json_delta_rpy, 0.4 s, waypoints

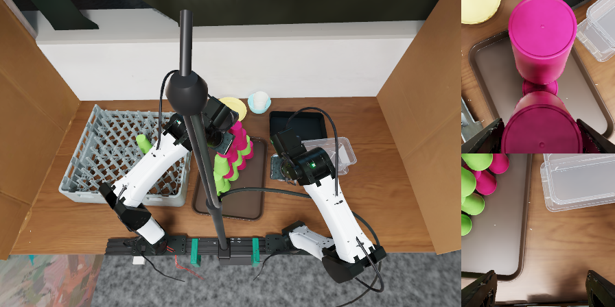R 182 -198 299, 44 -2 -90, -7 -100 -1, 60. L 276 -4 329, 44 -31 -84, -56 -83 1, 47. Camera -180 -34 1010, 51 1 -86, 0 -100 -2

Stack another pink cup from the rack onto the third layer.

{"right": {"position": {"x": 0.1, "y": 0.1, "z": -0.2}, "grip": 0.67}, "left": {"position": {"x": 0.8, "y": -0.8, "z": -1.3}, "rotation": {"roll": 0.1, "pitch": 0.1, "yaw": 0.0}, "grip": 0.42}}
